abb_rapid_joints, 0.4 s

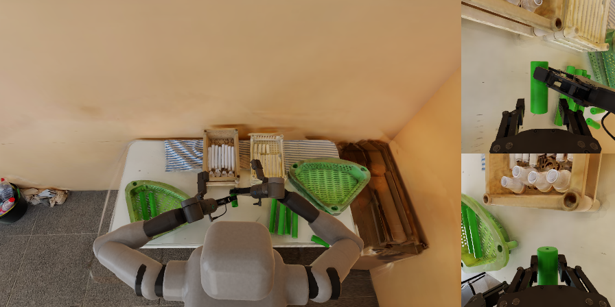R joints 39 38 -53 -111 133 35 -58, 394 -2 119, 25 59 -77, 12 -81 -57, 26. L joints -33 49 55 -133 -129 3 63, 348 19 144, 44 -51 -74, 11 -79 60, 47. Camera -87 22 1259, 52 0 -86, 1 -100 1
T_ROB_R: MoveAbsJ [39.3,38.5,-52.9,-111.4,133.0,34.9,-58.1], vmax, fine, tool0;
T_ROB_R: g_MoveTo 26.3;
T_ROB_L: MoveAbsJ [-33.1,48.7,54.8,-132.7,-129.2,2.5,63.1], vmax, fine, tool0;
T_ROB_L: g_MoveTo 47.1;

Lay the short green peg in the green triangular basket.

T_ROB_R: MoveAbsJ [39.3,38.4,-52.9,-111.4,133.0,34.9,-58.1], vmax, fine, tool0;
T_ROB_R: g_MoveTo 7.0;
T_ROB_L: MoveAbsJ [-32.2,45.7,58.2,-129.7,-124.9,2.2,61.4], vmax, fine, tool0;
T_ROB_L: g_MoveTo 47.8;
